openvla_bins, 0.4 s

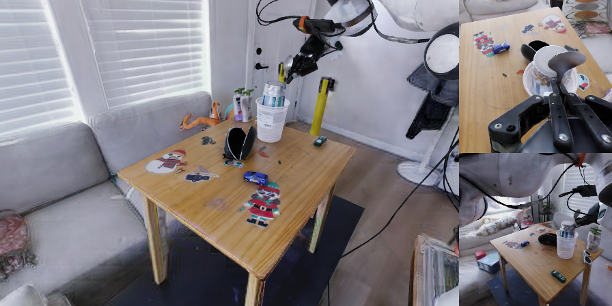R 200 -252 822, -64 76 -8, -57 -41 71, 6. Camera 410, 1 -86 -51

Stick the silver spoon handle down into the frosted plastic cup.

128 136 133 129 129 128 0
